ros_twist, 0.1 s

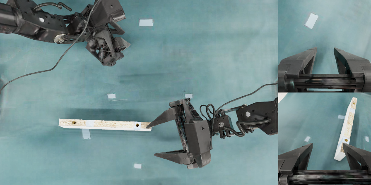R -124 -36 77, -19 89 -41, 95 27 13, 61. L 142 46 42, 21 -61 -76, -91 -41 8, 31. Camera -170 3 809, 21 0 -98, 0 -100 0

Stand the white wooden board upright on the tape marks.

right_twist: {linear: {x: 0.051, y: 0.013, z: 0.001}, angular: {x: -0.04, y: 0.12, z: -0.39}}
right_gripper: {position: 0.061}
left_twist: {linear: {x: 0.025, y: 0.005, z: -0.005}, angular: {x: 0.62, y: 0.30, z: 0.06}}
left_gripper: {position: 0.030}
